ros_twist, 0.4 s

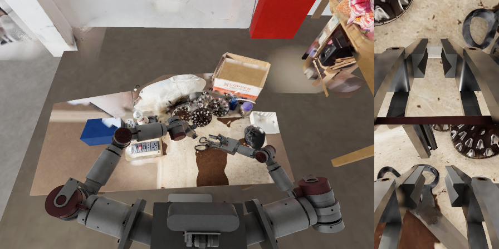R 425 -109 47, 48 69 -54, 82 -57 0, 26. L 468 -19 23, 17 -34 -92, -87 -49 2, 16. Camera -2 38 1191, 42 0 -91, 0 -100 1

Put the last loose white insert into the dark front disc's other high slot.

right_twist: {linear: {x: 0.000, y: 0.000, z: 0.000}, angular: {x: 0.00, y: 0.00, z: 0.00}}
right_gripper: {position: 0.027}
left_twist: {linear: {x: -0.006, y: 0.007, z: 0.004}, angular: {x: -0.45, y: -0.39, z: 0.24}}
left_gripper: {position: 0.014}
